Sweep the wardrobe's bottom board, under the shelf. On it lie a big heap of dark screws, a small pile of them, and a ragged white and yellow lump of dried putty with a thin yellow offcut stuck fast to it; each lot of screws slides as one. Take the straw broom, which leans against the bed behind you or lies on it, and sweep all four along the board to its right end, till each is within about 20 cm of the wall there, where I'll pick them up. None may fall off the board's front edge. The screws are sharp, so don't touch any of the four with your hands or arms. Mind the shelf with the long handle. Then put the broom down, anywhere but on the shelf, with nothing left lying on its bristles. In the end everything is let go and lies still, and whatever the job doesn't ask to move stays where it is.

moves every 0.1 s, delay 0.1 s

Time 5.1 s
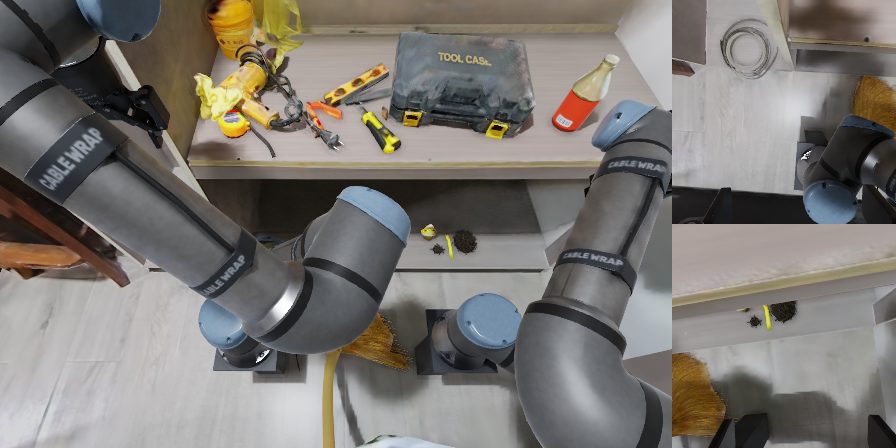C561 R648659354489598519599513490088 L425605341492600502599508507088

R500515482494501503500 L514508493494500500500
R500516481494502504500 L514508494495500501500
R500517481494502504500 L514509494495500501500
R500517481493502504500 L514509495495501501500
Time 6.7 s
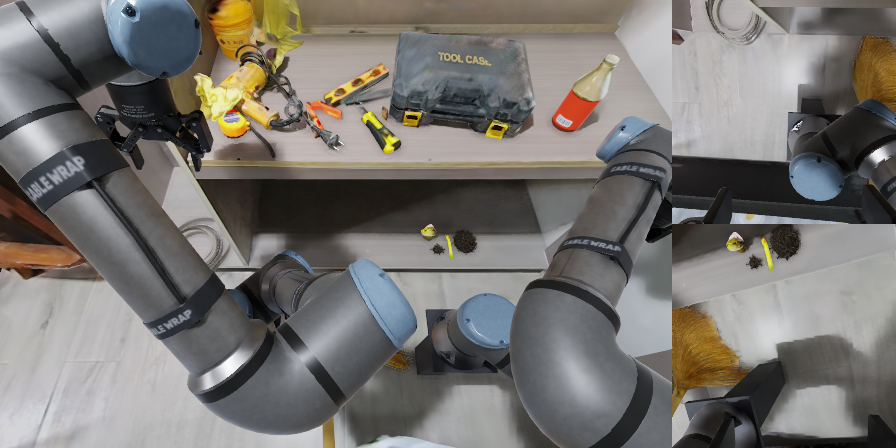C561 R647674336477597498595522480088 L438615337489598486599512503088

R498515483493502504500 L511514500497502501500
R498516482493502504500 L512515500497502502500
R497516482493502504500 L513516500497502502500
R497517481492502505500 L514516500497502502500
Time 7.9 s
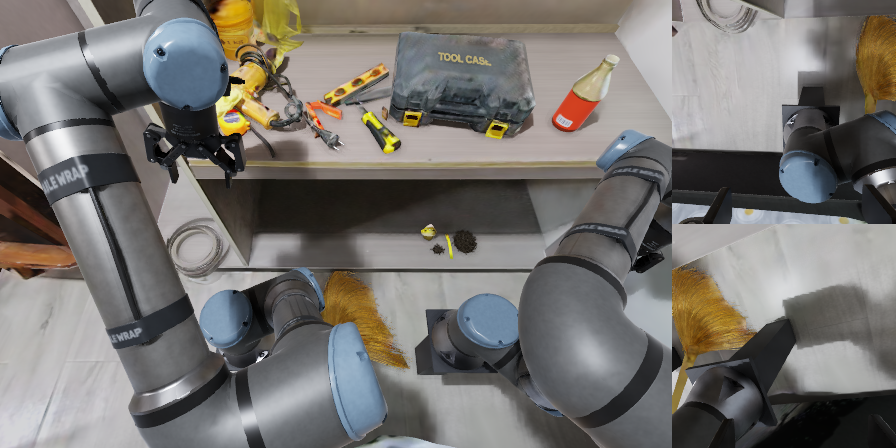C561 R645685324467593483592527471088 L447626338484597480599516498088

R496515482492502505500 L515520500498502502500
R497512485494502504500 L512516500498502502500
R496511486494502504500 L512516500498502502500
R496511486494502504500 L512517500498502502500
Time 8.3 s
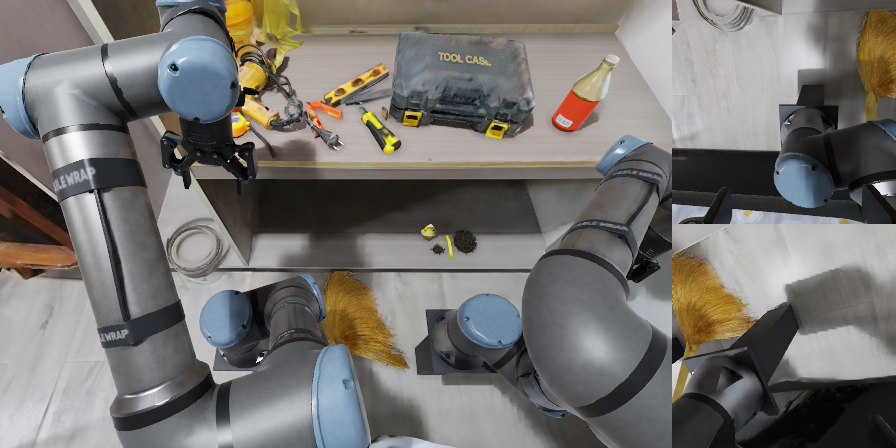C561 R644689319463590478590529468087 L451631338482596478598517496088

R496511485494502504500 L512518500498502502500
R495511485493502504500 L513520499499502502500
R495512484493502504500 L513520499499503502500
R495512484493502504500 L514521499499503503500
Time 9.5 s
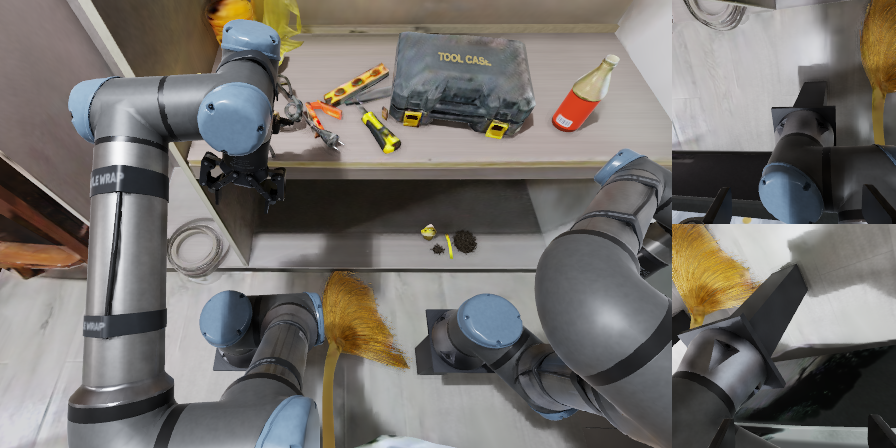C561 R641697308453581466585532459087 L460645337476594476597523490088

R494510484493502505500 L512522498500503503500
R495510485494502504500 L512521498500503503500
R494510485494502504500 L511521498500503502500
R494510485494502504500 L511521498500502502500
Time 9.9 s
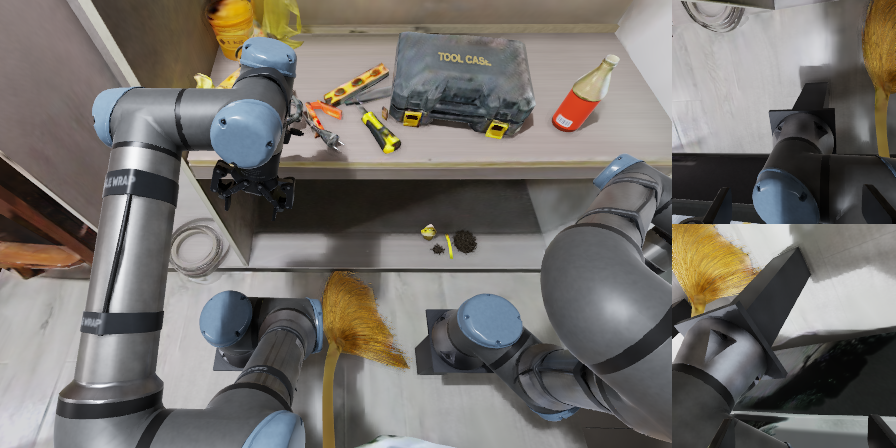C561 R640699305449577462583533456087 L463650337473593477596525488088

R494510485494502505500 L511522498500502502500
R494509485493502505500 L511522498
R494509485493502505500 L511523498500502502500
R494509485493502505500 L511523498500502502500
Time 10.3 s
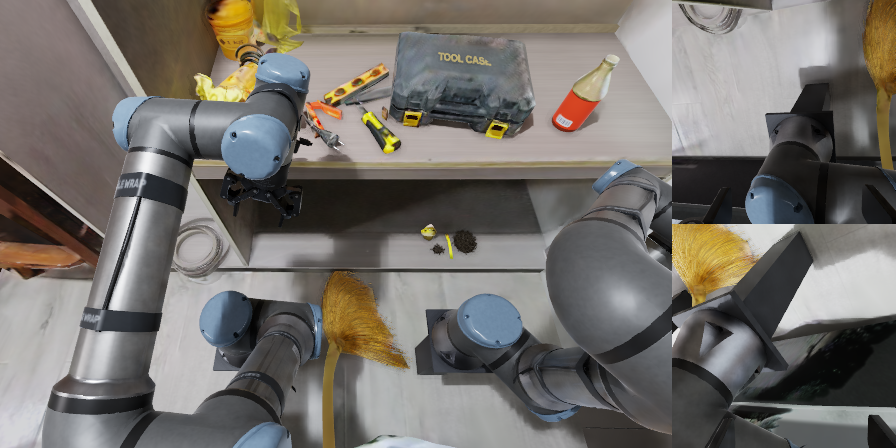C561 R638701302446574460582534453087 L465655336471593477596526486088

R493509485493502505500 L511523498500503502500
R494509485494502505500 L510522498500503502500
R493509486494502505500 L510522498500503502500
R493509486494502505500 L510522498501502502500
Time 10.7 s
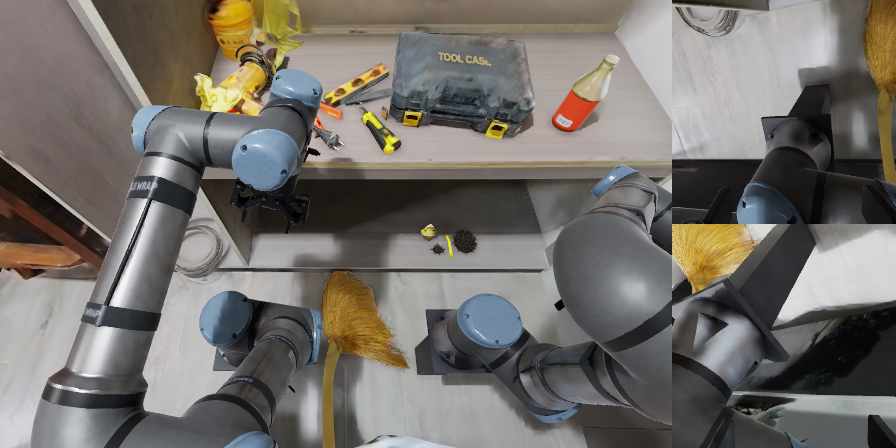C561 R637703298442569457579535450087 L467660336469593478595528484088

R493509486494502505500 L510522498501502502500
R493509485494501505500 L510522498
R493509485494501505500 L510523498501502502500
R493509485494501505500 L510523498501503502500
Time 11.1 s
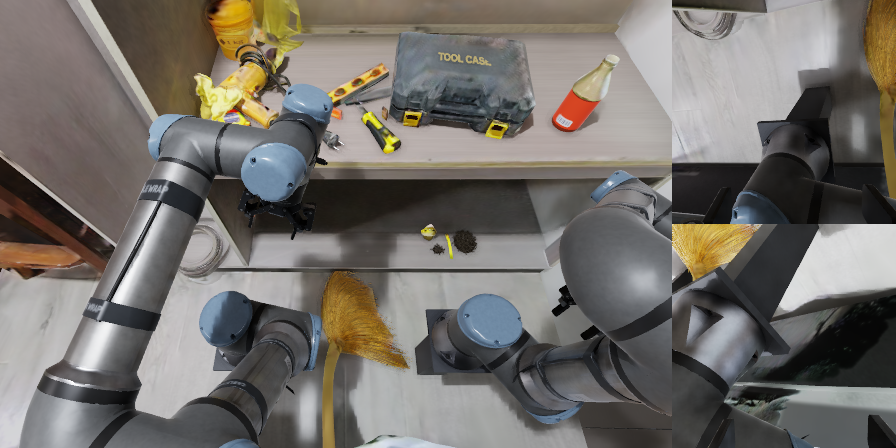C561 R635706295439564454577535447087 L470666335467592479594529483088

R493509485494502505500 L510523498500503502500
R493508486494502505500 L509522498500503502500
R493508486494502505500 L509522497
R493508486494502505500 L509523497501502501500
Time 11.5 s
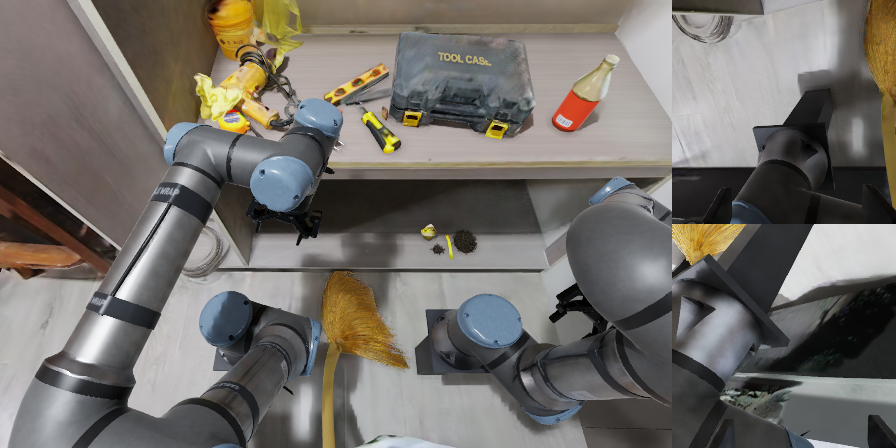C561 R634708292436560452575536445087 L472671335466592480593531481088

R492508486494502505500 L509523497501502501500
R492508486494502506500 L509523497501503501500
R492508486494502506500 L509523497501503501500
R492508486494502506500 L509523497501503501500
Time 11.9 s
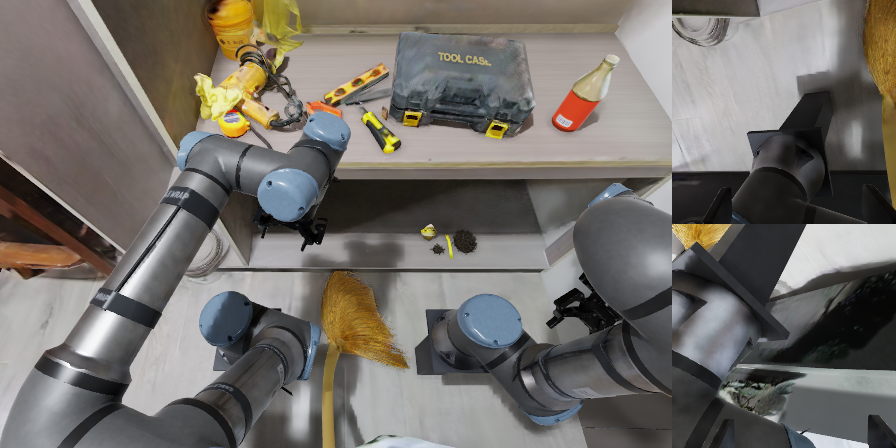C561 R632710288433555450573536442087 L474676334465592482593532479088

R492508486494502506500 L509523497501503502500
R493507486494502505500 L509523497
R492507486494502505500 L509523497
R492507486494502505500 L508523496500502501500
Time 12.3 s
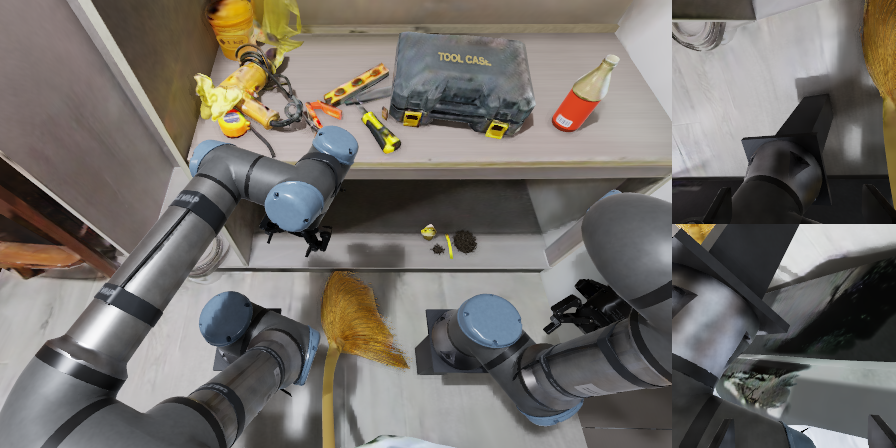C561 R630711285429549449570537439087 L476682333463591483592533477088

R492507487494501506500 L508523496500503501500
R492507487494501506500 L508523496500503501500
R492507487494501506500 L509523496500503501500
R492507487494502506500 L509523496500503502500
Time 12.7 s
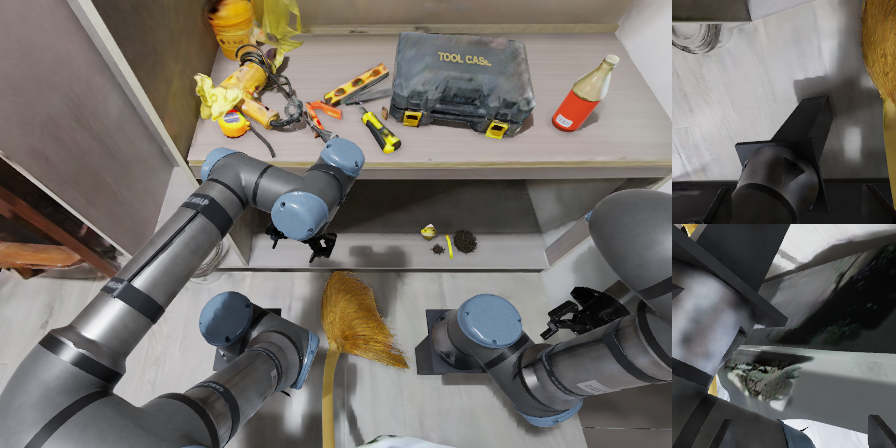C561 R628713282426543447567537436087 L478688332462591484591534475088

R492507486494502506500 L509523496501503502500
R492507487495502506500 L509522496501503502500
R492506487495502506500 L508522495501503501500
R492506487495502506500 L508523495500503501500
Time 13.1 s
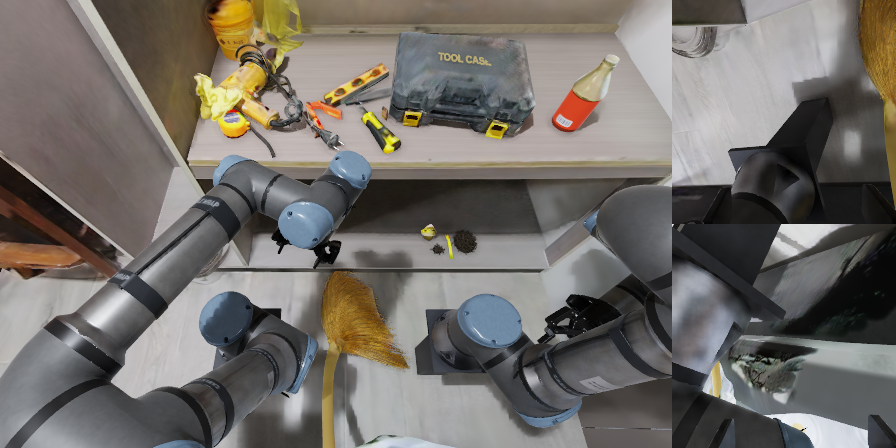C561 R626715279424537447565537433087 L480693331460591485590535474088

R492506487495502506500 L508523495500503501500
R491506487495502506500 L508523495500503501500
R491506488495502506500 L508523494500503501500
R491506488494502506500 L508523494500503501500
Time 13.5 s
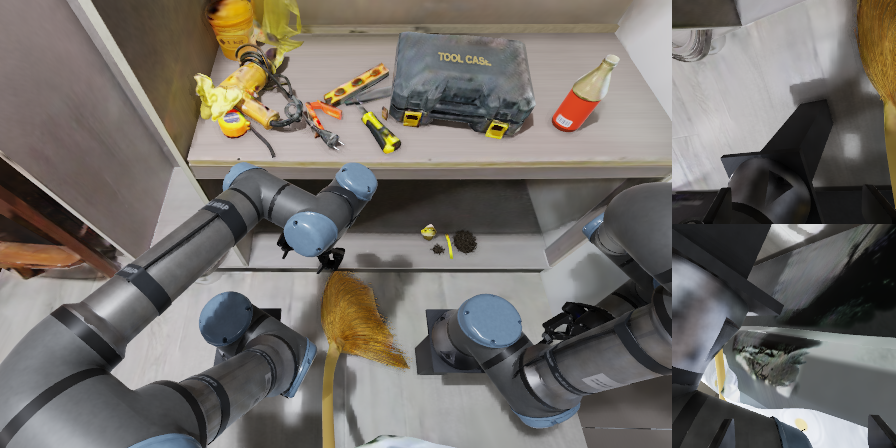C561 R624716275421530447561537430087 L483699330459590487589536471088

R492506488494501506500 L508523494500503501500
R492506488495501506500 L508523494500503501500
R492506488495501506500 L508523494500503501500
R492506488495501506500 L508523494500503501500
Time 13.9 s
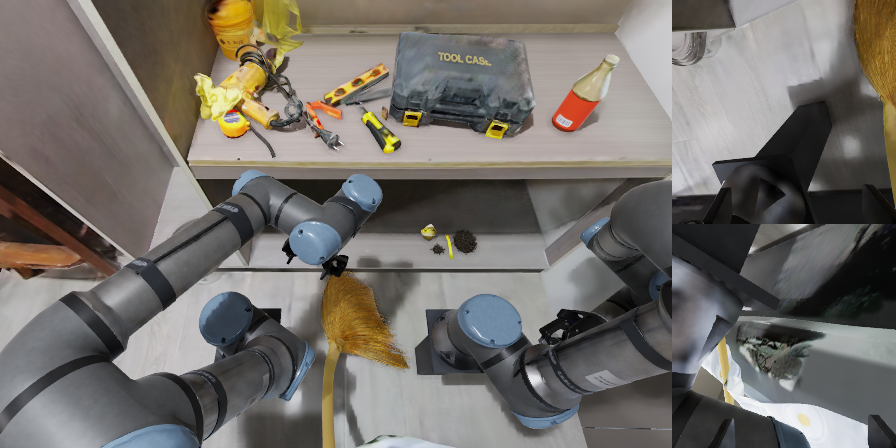C561 R622718273419524446559537428087 L484704329458590488588537469088

R492506488495502506500 L508523494500503501500
R492506488495502506500 L508523494500504501500
R491506488495502506500 L507523493500504501500
R491506489495502506500 L507523493500504501500
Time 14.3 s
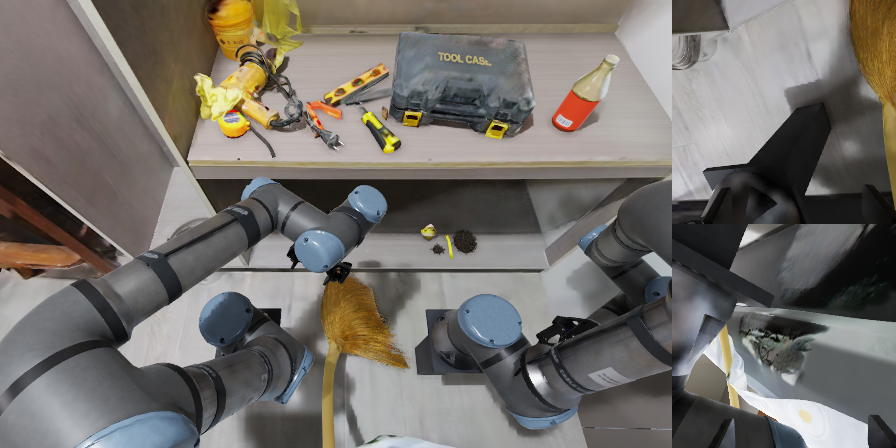C561 R620719270417518447556537426087 L486709327457590489586538466088

R491505489495502506500 L507523493500503502500
R492505489495501506500 L507522494500503502500
R492505489495501506500 L507522494500503501500
R492505489495501506500 L507522493500504501500
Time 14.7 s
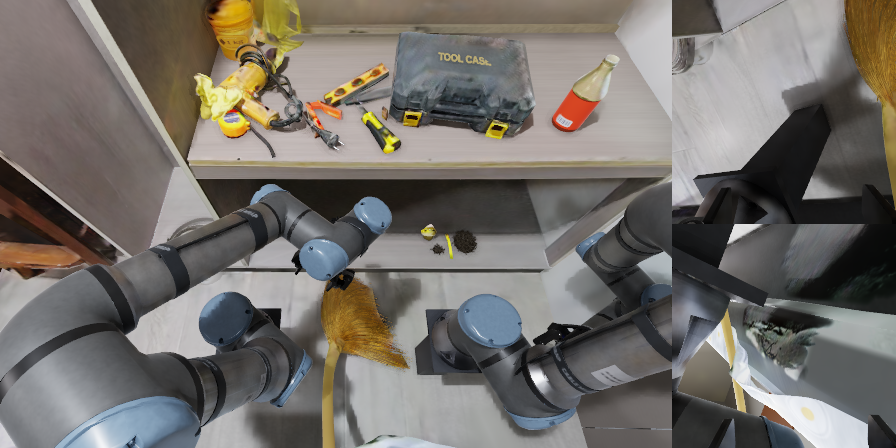C561 R618720267416511447553537424087 L488715326455589490585539464088

R491505489495501506500 L507523493500504501500
R491505489496502506500 L507523493500504501500
R491505489496502507500 L507523492500504501500
R491505489496502507500 L507523492500504501500
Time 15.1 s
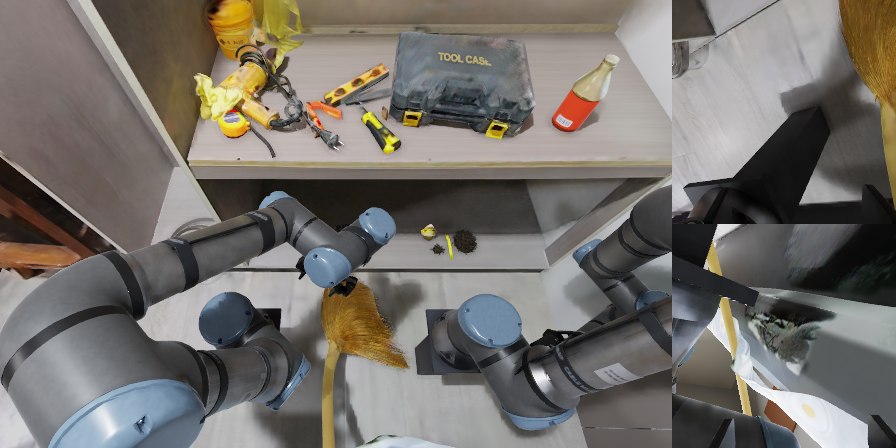C561 R616721265415505448550536422087 L490720324454589492583539461088

R491505489495502507500 L507523492500503501500
R491505489495501506500 L506522493500503501500
R491505489495501506500 L506522493500503501500
R491505489496501506500 L506523492500504501500
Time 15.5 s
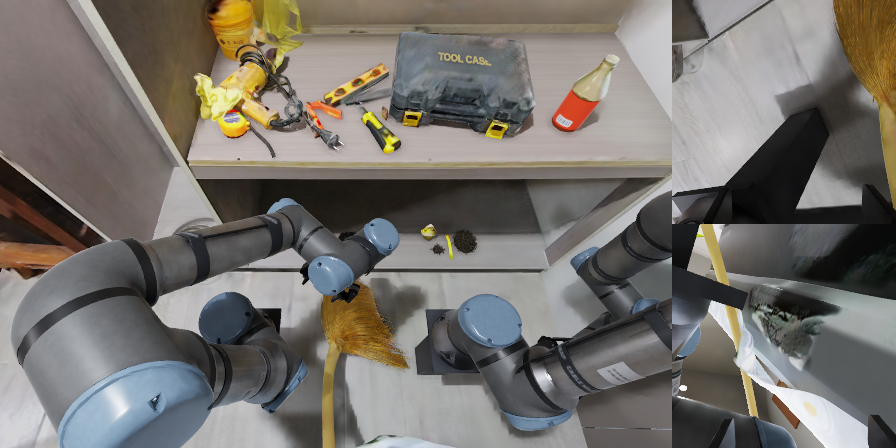C561 R614722262414498449547536419087 L491726323453588493582540459088

R491505490496501507500 L506523492500504501500
R491505490496501507500 L506523492500504501500
R490505490496501507500 L506523492500504501500
R490505490496501507500 L506523492500504501500
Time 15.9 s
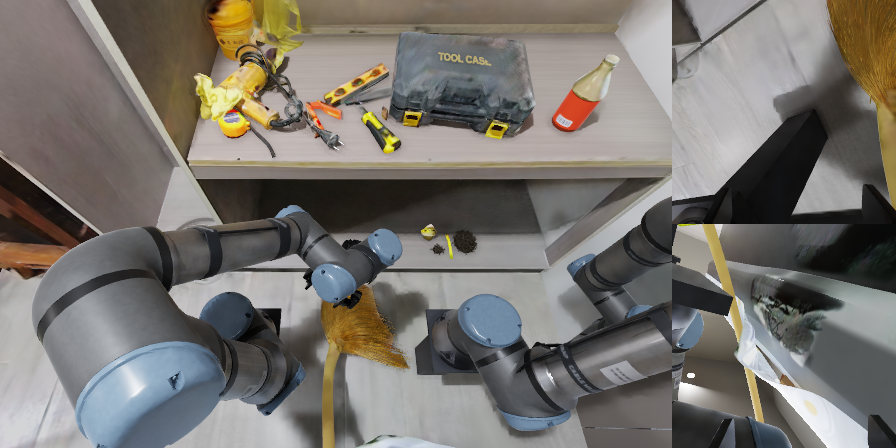C561 R612724260414492450544536418087 L493731321452588495580541456088

R490505489496501507500 L506523492500504501500
R491505490496501506500 L506522492500504501500
R490505490496501507500 L506522492500504500500
R490505490496501507500 L506522491499504500500
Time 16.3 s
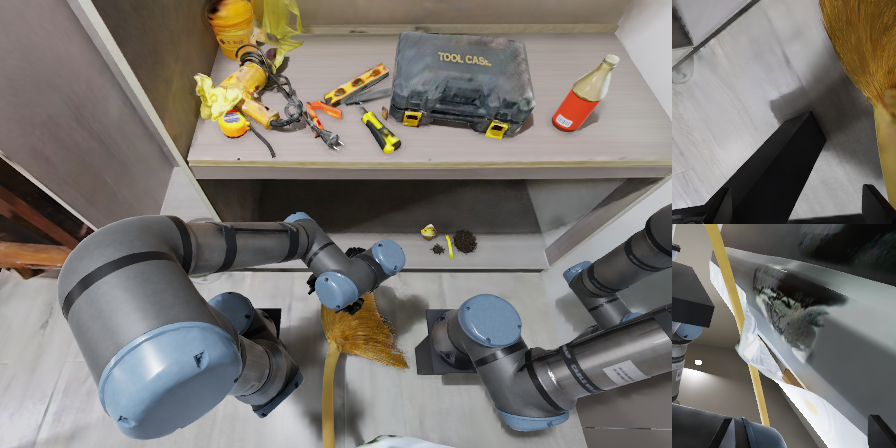C561 R609725257414485451542536416087 L494736319452587496578541454088

R490505490496501507500 L506522491499504500500
R489505490496501507500 L506523491499504501500
R489505490496501507500 L506523491500504501500
R489505490496501507500 L506523491500504501500
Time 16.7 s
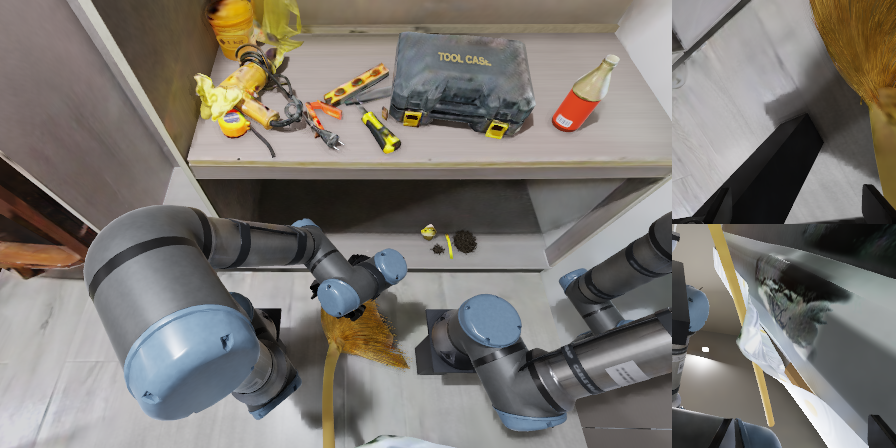C561 R607726255415479452539535415087 L495742317451587498577541451088

R489505490496501507500 L506523491500504501500
R490505490496501506500 L506522491500504501500
R493504493497501505500 L506522491499504501500
R495503495498501503500 L506522491499504501500
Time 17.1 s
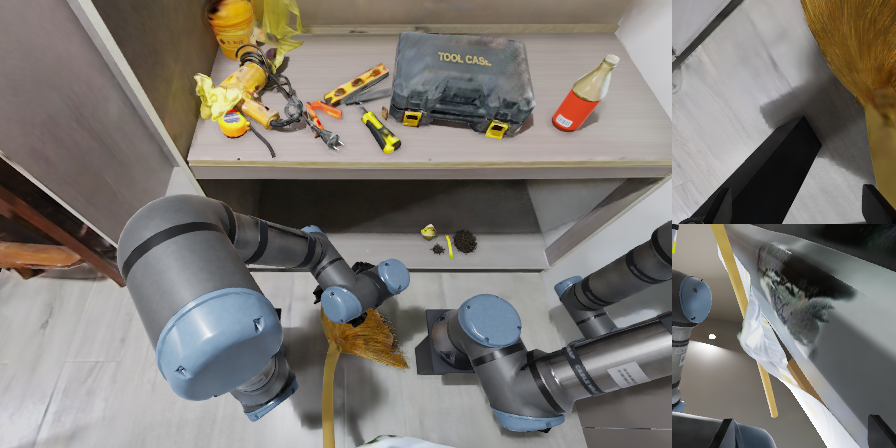C561 R604727253416472454536534413087 L497747315451587499575542448088

R497502497 L506522491499504500500
R499501498 L507523491500504500500
L507523490500504500500
L507523490500504501500
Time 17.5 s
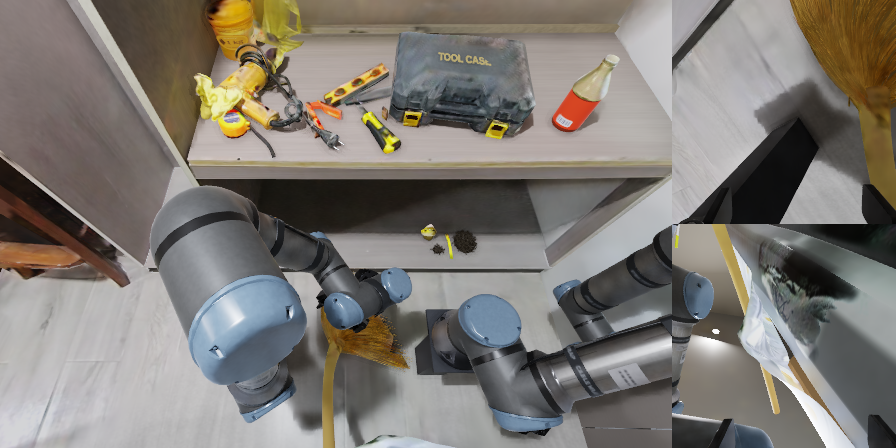C561 R604727252416471455535534413087 L498752313450587500573542446088

L507523490500504501500
L506522491500504501500
L507521491500504501500
L507521491500505500500
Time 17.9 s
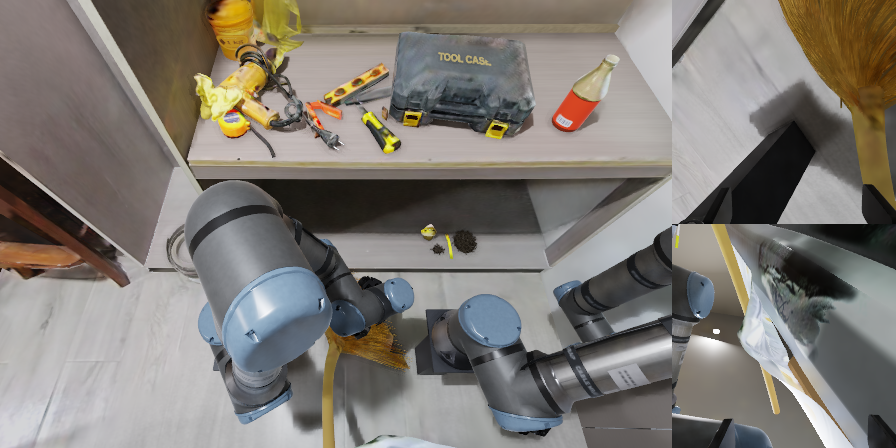C561 R604727252416471455535534413087 L500758311450586502570543443088

L507522491500505500500
L508522491500505500500
L508522491500504501500
L508522491500504501500
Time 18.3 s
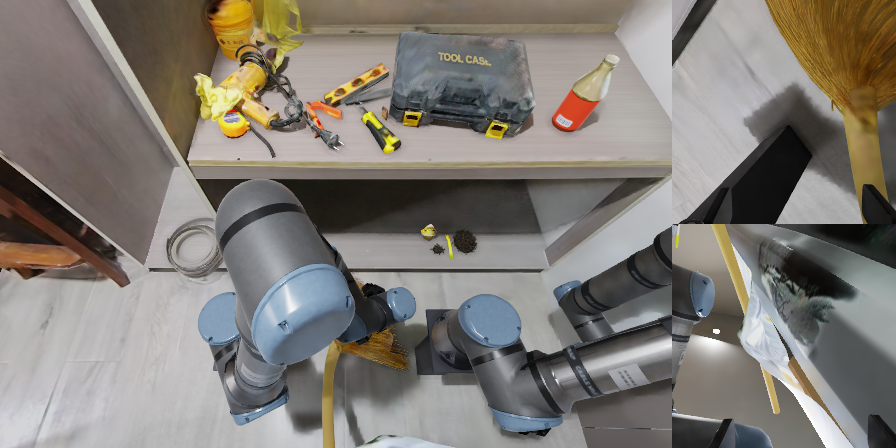C561 R604727252416470455535534413088 L501763309449586504568543440088

L508522491500504501500
L507522491500504501500
L507522491500504500500
L508522491500505500500
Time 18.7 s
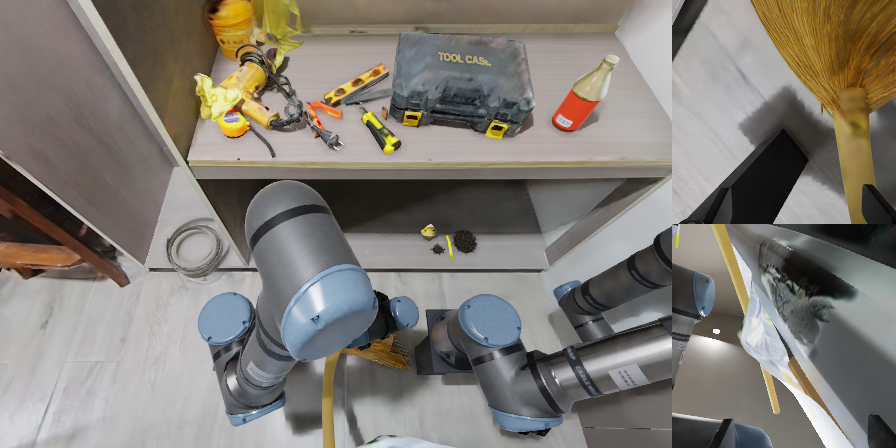C561 R604727252416470455535534413088 L503768306449586506565543438088

L508522491500505500500
L508522491500505500500
L508522491500504500500
L508522491500504501500
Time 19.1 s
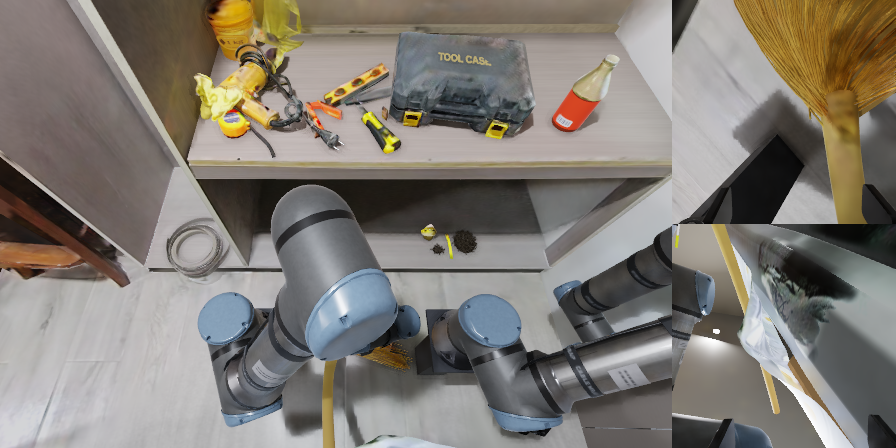C561 R604727252416470455535534413088 L505773304449586508563544436088

L508522491500504501500
L508522491500504501500
L506517493500503500500
L506516493500503500500
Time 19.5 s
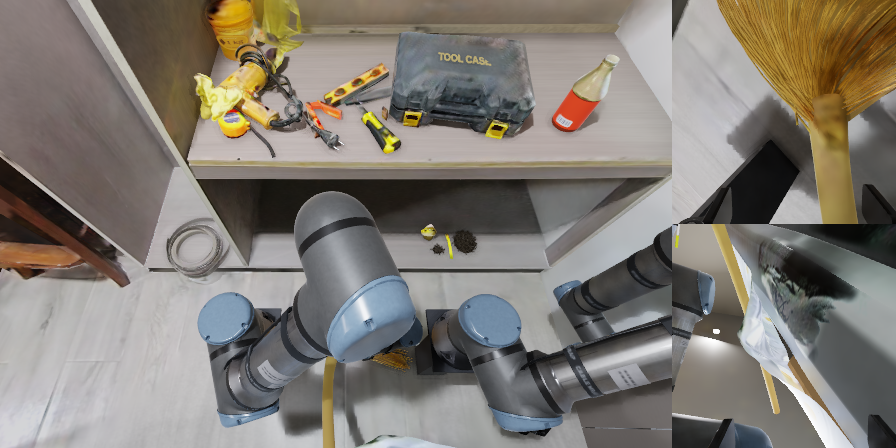C561 R604727252416470455535534413088 L507778302449585510560544434088

L505515494500503500500
L506514494500503500500
L506514494500503500500
L505513495
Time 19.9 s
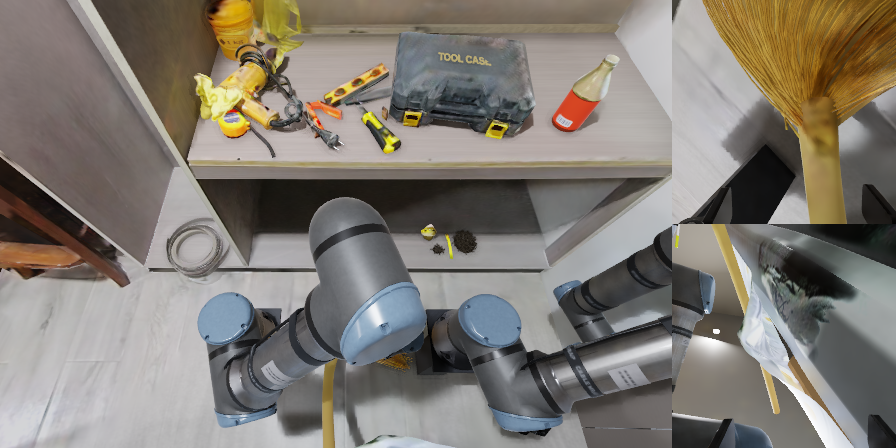C561 R604727252416471455535534413088 L508781301449585511559544432088

L505513495500503500500
L505512495
L504511496
L504510496
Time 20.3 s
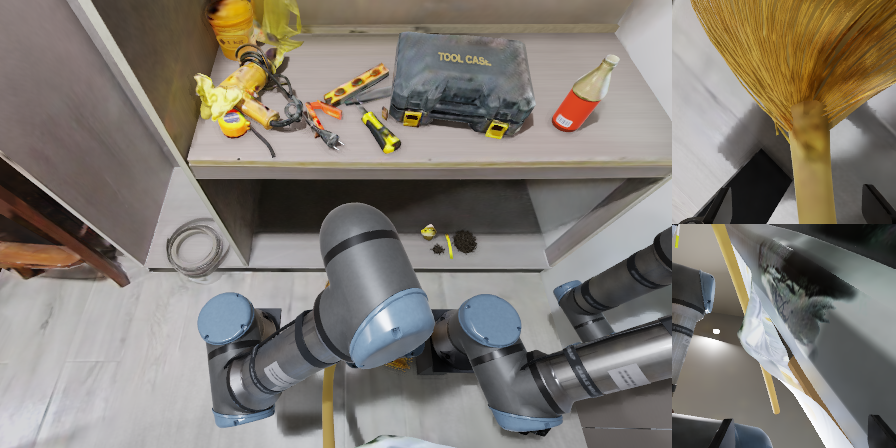C561 R604727252416471455535534413088 L509784300449585512557544431088

L503509496500502500500
L503508497
L503507497
L503506497
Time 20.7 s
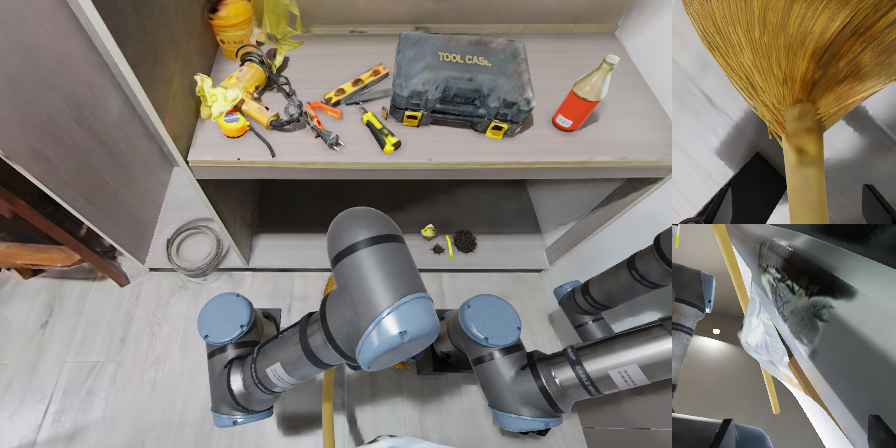C561 R604727252416471455535534413088 L510786299449585513556544430088

L503506498
L502505498
L502505498500501500500
L502504498
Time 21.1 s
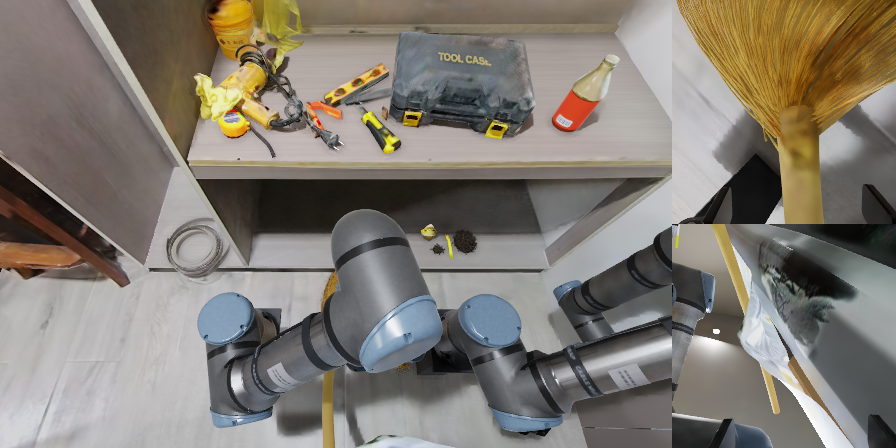C561 R604727252416471455535534413088 L510788299449585513556544430088

L502504498
L502504498
L502504498
L502504498500501500500
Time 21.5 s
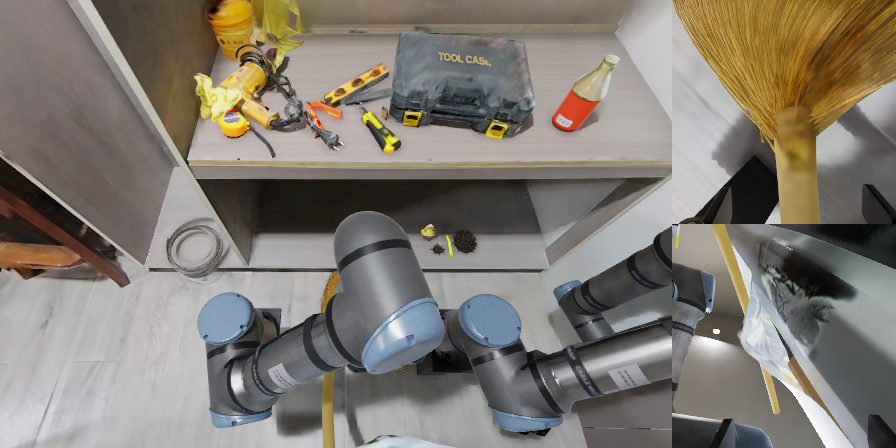C561 R604727252416471455535534413088 L510788298449585513555544429088

L502504498
L502504498
L502504498
L502504499
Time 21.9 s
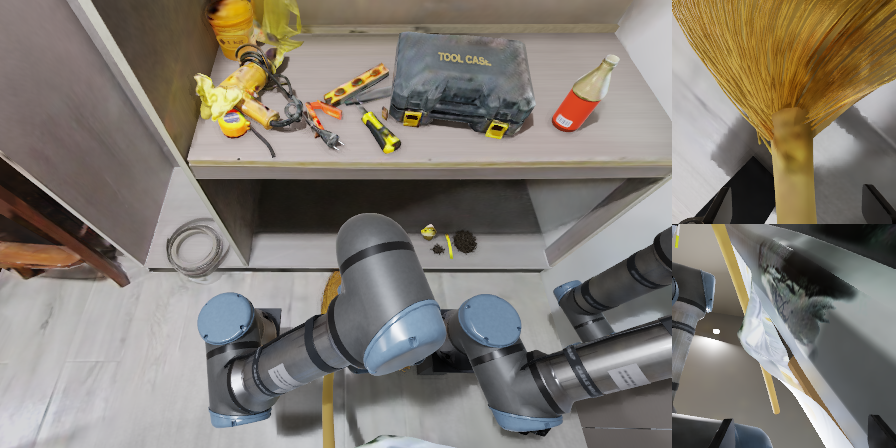C561 R604727252416471455535534413088 L511789298449585514555544429088

L501503499
L501503499
L501502499
hold
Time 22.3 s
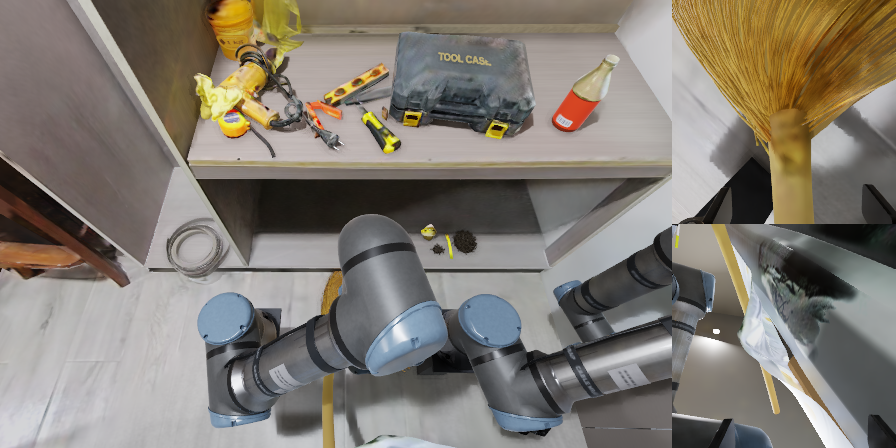C561 R604727252416471455535534413088 L511790298449585514555544429088

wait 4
L496504502500501500500
L493509503
L490514504
L487517504
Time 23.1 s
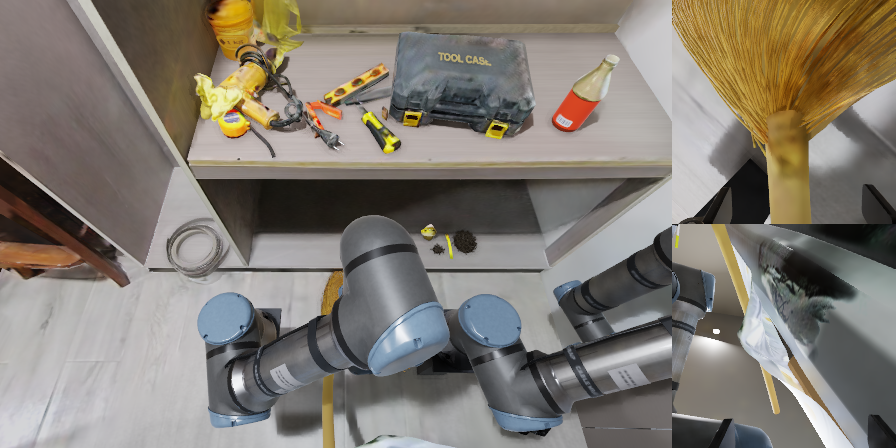C561 R604727252416471455535534413088 L511791298450585514555544429088

L486519505501501501500
L488516504
L488515504
L489515504
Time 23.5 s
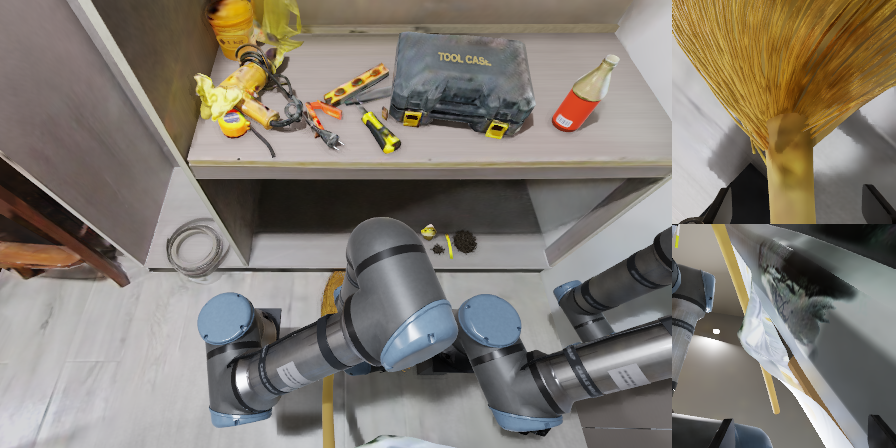C561 R604727252416471455535534413088 L508796298449585515554545429088

L489514504
L489514504
L490513503
L490512503
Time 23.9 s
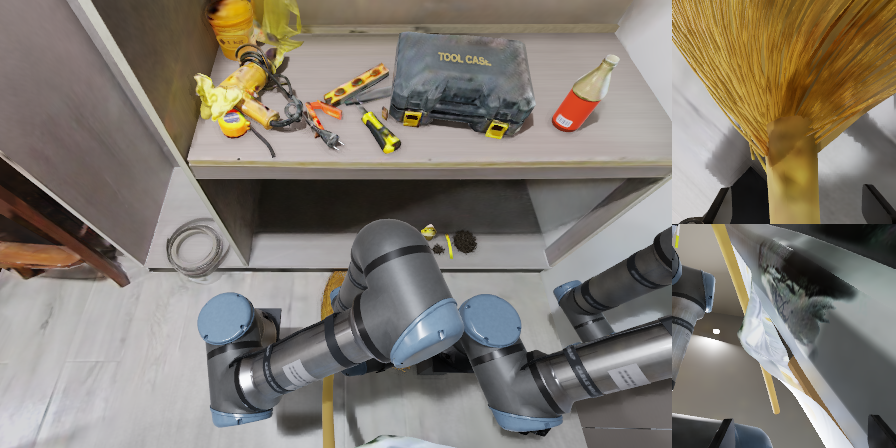C561 R604727252416471455535534413088 L505799299449585515554545429088

L491511503
L492509503
L493508502
L494507502
